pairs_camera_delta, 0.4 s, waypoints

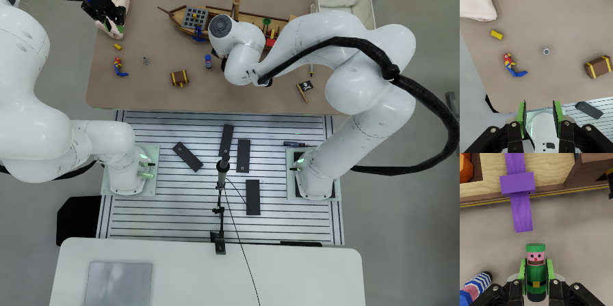R -1 -396 1089, 9 -10 99, 95 30 -5, 26. L -397 -434 881, -1 25 97, 98 19 -4, 38. Camera 1003, 1 -25 -97

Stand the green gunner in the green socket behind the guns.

R: position x=-25 y=+6 z=-40 rotation rx=-3.9 ry=+3.9 rz=+25.1 grip=-26 | L: position x=+0 y=+0 z=+0 rotation rx=+0.0 ry=-0.1 rz=+0.0
